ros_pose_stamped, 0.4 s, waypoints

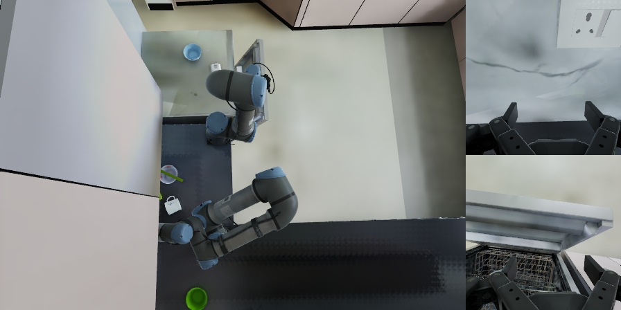R -221 -564 813, -10 -2 -99, -16 99 0, 88. L 374 222 1161, 85 -2 -52, -2 -100 2, 88. Camera -76 141 2418, 0 -20 -98, -100 2 0
right_pose: {position: {x: -0.2211, y: -0.5644, z: 0.8133}, orientation: {x: 0.082, y: -0.995, z: 0.006, w: 0.050}}
right_gripper: {position: 0.0876}
left_pose: {position: {x: 0.3739, y: 0.2223, z: 1.1607}, orientation: {x: 0.873, y: -0.004, z: 0.488, w: 0.012}}
left_gripper: {position: 0.0875}

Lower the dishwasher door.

right_pose: {position: {x: -0.2068, y: -0.5646, z: 0.7118}, orientation: {x: 0.032, y: -0.997, z: 0.000, w: 0.064}}
